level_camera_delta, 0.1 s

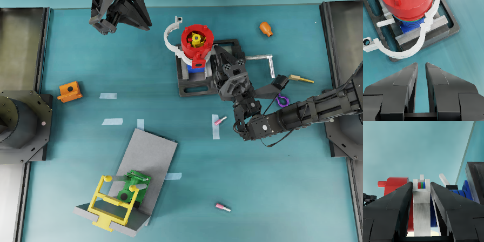R 81 556 304, -33 1 94, 3 100 0, 17. L -89 491 339, 61 76 -23, -35 0 -94, 7. Camera 673, -2 97 23, 100 2 0

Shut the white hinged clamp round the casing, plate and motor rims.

R501500504499500501486 L500500500500500500499
